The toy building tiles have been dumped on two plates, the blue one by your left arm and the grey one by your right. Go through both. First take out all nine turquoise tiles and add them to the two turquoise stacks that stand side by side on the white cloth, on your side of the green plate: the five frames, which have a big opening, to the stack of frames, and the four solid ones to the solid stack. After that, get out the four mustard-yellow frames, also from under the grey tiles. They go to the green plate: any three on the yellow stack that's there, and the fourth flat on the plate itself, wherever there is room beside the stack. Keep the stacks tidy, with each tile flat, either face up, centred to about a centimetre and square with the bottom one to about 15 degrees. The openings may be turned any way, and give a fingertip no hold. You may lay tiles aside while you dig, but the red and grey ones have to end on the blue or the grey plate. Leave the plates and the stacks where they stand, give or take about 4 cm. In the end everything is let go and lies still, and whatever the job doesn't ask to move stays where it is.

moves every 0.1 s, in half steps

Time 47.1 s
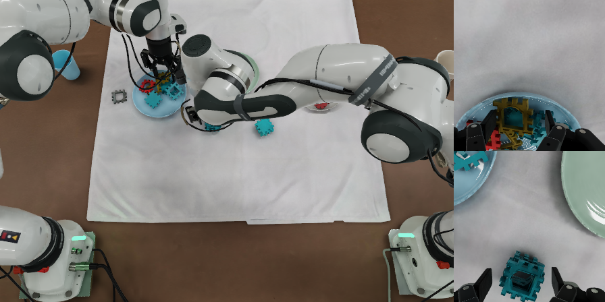C570 R482748372502600498590499544075e578635321 L442753412497596471597495475065e393627341

R502464494 L490506508506494508500
R504452494 L488506508508494508500
R526452500496504500500 L490504508506494506500
R550456509494506500500 L492502504504496504500
R608462534488512500500 L492498500502498502465
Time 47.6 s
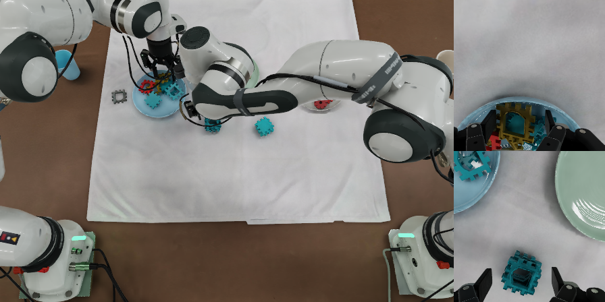C570 R483742375502600498590499543075e580634322 L441754413496596473597498478064e394627341

R661470554482518498500 L494494498502500502465
R703478569478522496500 L494490498500502502466
R725480571476524496500 L494484498500502502479
R725482563476524496500 L496472498500502502479
R719486555478524494500 L496460496500502502479
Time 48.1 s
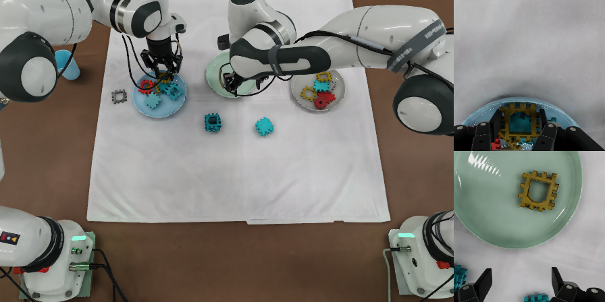C570 R515741393504599486595500531075e594626330 L441753414496597474598499478050e394626340

R711490549478524494500 L494450494
R705492547478524494500 L494442492
R701496549478524494500 L478450494502502500490
R699500553480524494500 L464460495504500498490
R695504555480524494500 L420474501514500496490
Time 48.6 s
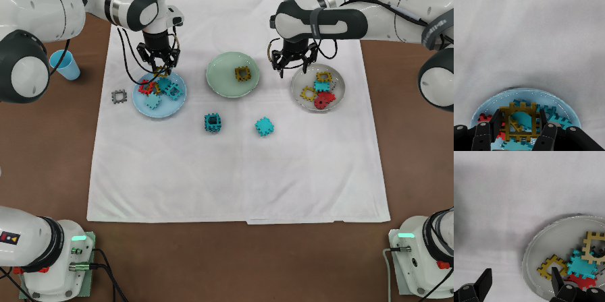C570 R554741409508596473598497518075e607624337 L439745415495597477598500478050e392621337

R689508561480524494500 L380484510524502494490
R645512548484522496500 L350492514530504492490
R603520539486518498500 L332494510532506494490
R548520519490512500500 L360496502526508496490
R512516504494506502500 L394498495520508498490
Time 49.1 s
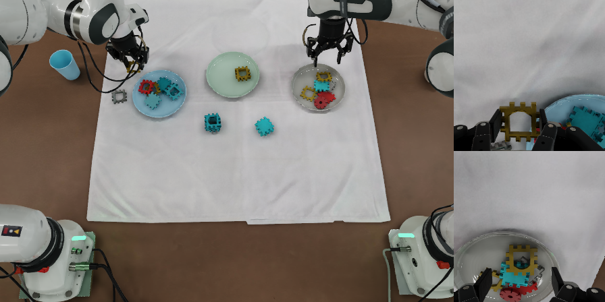C570 R580743418509593465599494508075e615627342 L414746420500600495598499482051e382611331

R494508496 L446498491512510500490
R492500492 L480496492506510502490
R496496490 L498494496504512502490
R498496490 L502494500502512502490
R500496492 L500492502502510502490
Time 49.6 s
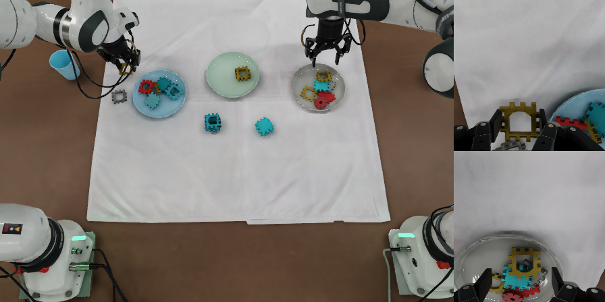C570 R578744418508593464600495508075e615629343 L409746419501600499598499481051e380608329

R502498492 L498494502502510502490
R504498494 L500494500502508502490
R506498494 L502494500500506502490
R506498496
R506498494
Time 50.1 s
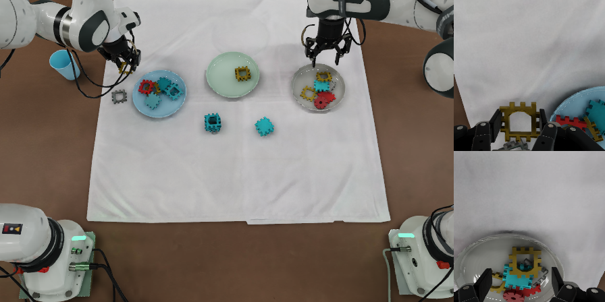C570 R578744418507593464600495507075e615629343 L410745419500600500597500477051e380608329

R504498494
R502498494 L496502498
R500498494 L496502498
R500496496 L496502498
R498496498
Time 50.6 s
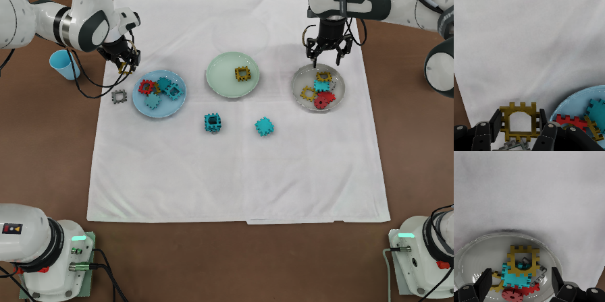C570 R579744417507593463600495507075e615628343 L409745419500600500597500477051e380608329

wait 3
R500504502
R500504502
R500504504
R500502504
R500502504
R502522496502500502490 L504518516506500502490
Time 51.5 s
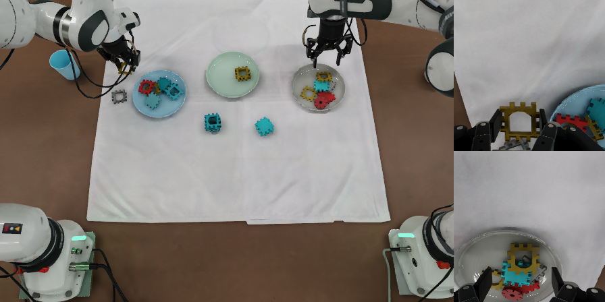C570 R579744417507593463600495507075e615628343 L409745419499600499597500477051e380608329

R504542486504502502490 L506536528512500506490
R504550480502502502490 L508554528512498506490
R504550476 L510570522508496504490
R504536480 L508564516504494502490
R500526488 L506550516504494502490
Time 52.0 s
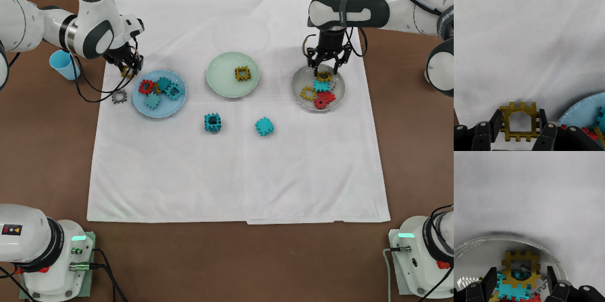C570 R580752414506593464600496506065e616628343 L410753420498600502597503475051e381611332

R498518494 L504530520504494502490
R498516496 L504516522506494502490
R498512498 L504508522506494502490
R498508500 L504506520506494502490
R498506500 L502510518504494502520
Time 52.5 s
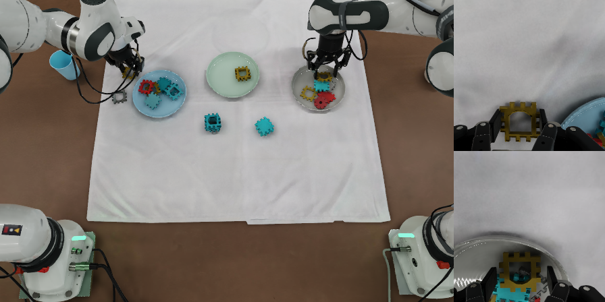C570 R580753413506593464600496506065e616628343 L410754420498600503597503475051e381612333

R496504502 L502512516504494502520
R496504502 L504508514504496502520
R496504502 L504504512504496500513
R498504502 L504482512
R498504502 L502464512
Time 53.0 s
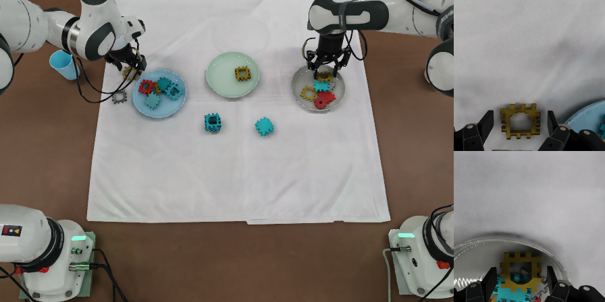C570 R580753413506593464600496506065e616628343 L410754421497600504597503476071e382612333

R498504502500500500465 L514454502504486502500
R500502502500500500465 L524450490504478504500
R500498502500500500465 L558448465506454506500
R500494502500500500480 L585448445510434508500
R500482502500500500480 L601454429516420510500
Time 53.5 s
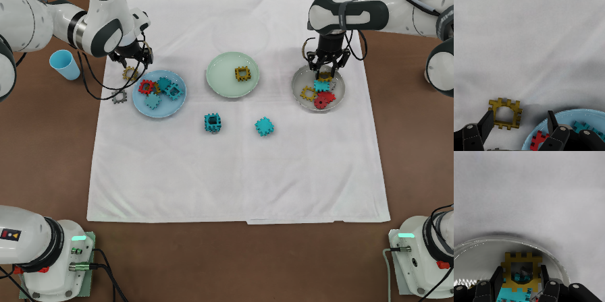C570 R580753413506593464600496506050e616628343 L419747420494600507600506499071e387609328

R500468502500500500480 L607456421518414510500
R500454502 L603464419520412508500
R500442500 L597470423522412508500
R516442512508500502490 L589482427524412506500
R532446522514498502490 L589490431526412504500
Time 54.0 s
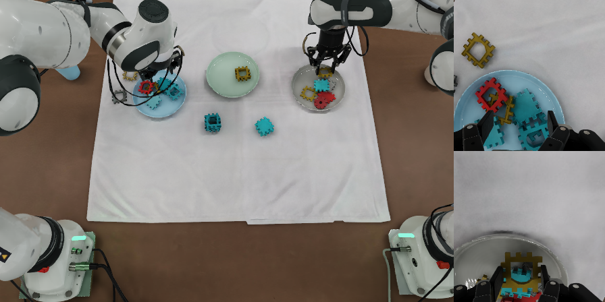C570 R580748415504594467600497505050e617625342 L442742407484598514585506553071e401605319

R573470559536498505490 L569500445522430502500
R609494590556498507490 L549506461518446502500
R615516582554498505490 L518508480512468502500
R607526554544498501490 L496508498506480502500
R568530519526496496490 L486508504504490502500
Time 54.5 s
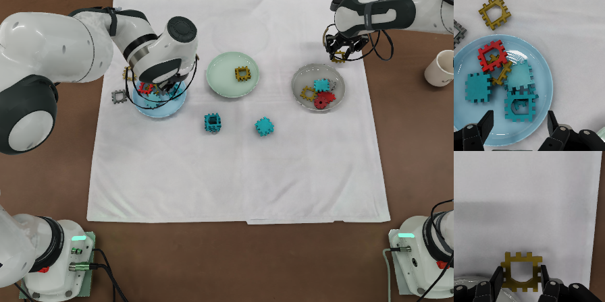C570 R594751431497600496600503502050e623619339 L451742400479596518568501574071e408605314

R532530502514494494490 L486506506502492500500
R510520494506492492490 L490506504
R504512498502492492490 L496506500
R504506502502492492490 L498506498
R504502506502494492490 L500504498
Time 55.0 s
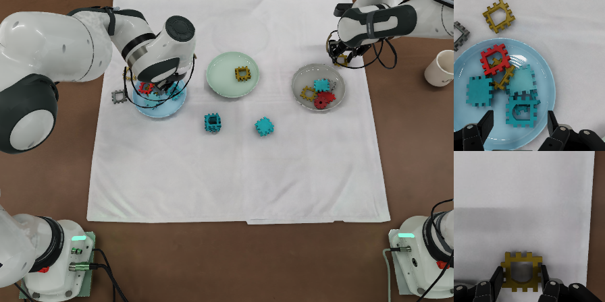C570 R596755431497600499600503503050e624619339 L450743400478596518566501576071e408605314

R504502506502494492490
R504502506502494492490
R504504506502494492520
R506506506502494492520
R504500506502496494520
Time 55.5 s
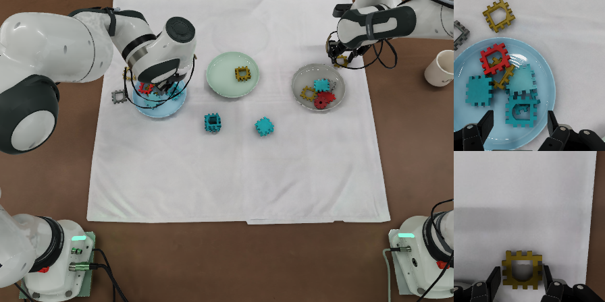C570 R597755430498600499600502505063e624619339 L450743400478596518565501576071e409605314

R504496506502498496513
R504474506
R506454506
R494444494500502494505
R484438478496506494505
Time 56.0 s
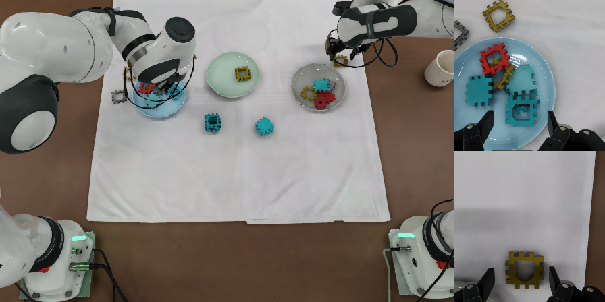C570 R596752431498600500600502505072e623617338 L450743400478596518565501576071e409605314

R455436437488514490505
R431434405484522486500
R414444381480526482500
R410454369480528480500
R434472389484522482500
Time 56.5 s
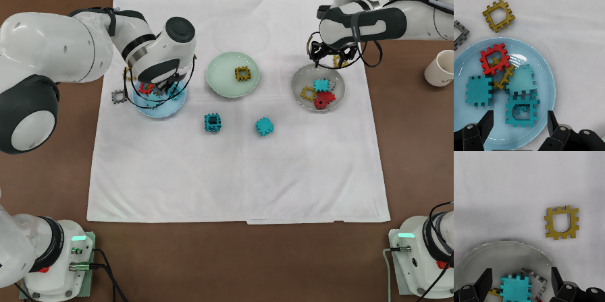C570 R579744416503599490600496494075e617613332 L450743400478596518565501576071e409605314

R461486413488518484500
R495492450494512488500
R516492474496510490500
R526486488498506492500
R524484492498504492500
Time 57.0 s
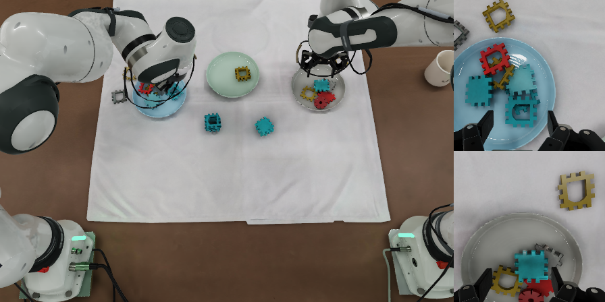C570 R574745409506599487599492489075e614611329 L450743400478596518565501576071e409605314

R518484490498504494500
R514482488498504494500
R512484490
R508486492
R504492494
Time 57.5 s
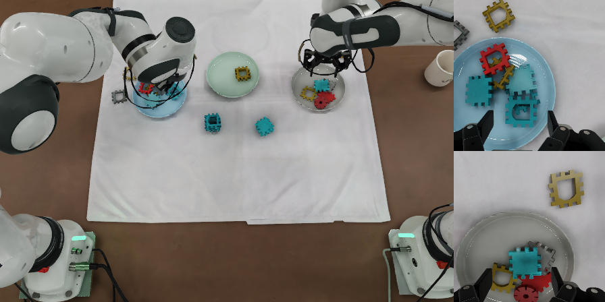C570 R576743408508599486599490487075e614610328 L450743400478596518565501576071e409605314

R502498496
hold
R500504500
hold
R498502504
R498502504
R498502504
R498502504
R498502504
R498502504
R500524500496498496490 L494522502492500496507
